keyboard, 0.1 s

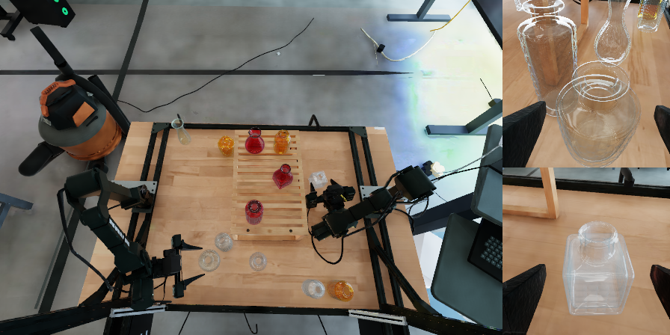R 281 864 323, -18 35 92, 98 1 19, 79. L -173 840 34, 91 38 16, 18 0 -98, 79. Camera 927, 0 91 42, 100 0 0

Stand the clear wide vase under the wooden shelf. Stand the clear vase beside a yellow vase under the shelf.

R> f3 w2 L> d2 f6 w1 l1
